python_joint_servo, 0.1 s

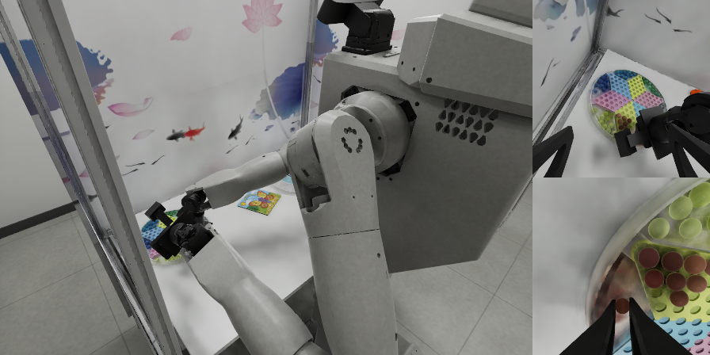R joints -51 7 88 60 28 -35 68, 480 290 20, 8 7 -99, 82 57 10, 13. L joints -42 22 25 -135 59 31 -17, 386 403 230, 89 4 -46, 21 -92 34, 89. Camera -262 582 830, 63 -54 -56, -65 -76 0
right.servo_j([-0.898, 0.125, 1.541, 1.041, 0.489, -0.604, 1.191])
right.gripper.move(0.013)
left.servo_j([-0.737, 0.377, 0.431, -2.358, 1.036, 0.548, -0.294])
left.gripper.move(0.089)

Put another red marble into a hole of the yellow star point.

right.servo_j([-0.902, 0.116, 1.536, 1.050, 0.488, -0.613, 1.196])
right.gripper.move(0.010)
left.servo_j([-0.737, 0.376, 0.433, -2.358, 1.033, 0.546, -0.297])
left.gripper.move(0.090)
